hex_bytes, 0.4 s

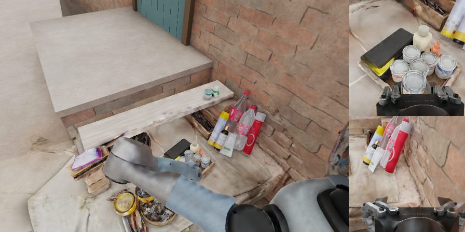R 690 867 502, -27 58 77, 94 0 33, 104. L 92 987 628, 7 78 62, 100 -3 -8, 49. Camera 1099, 1 69 72, 100 -1 0

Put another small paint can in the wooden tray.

80080080080080080000079A7AC8CF8018037F9A4A
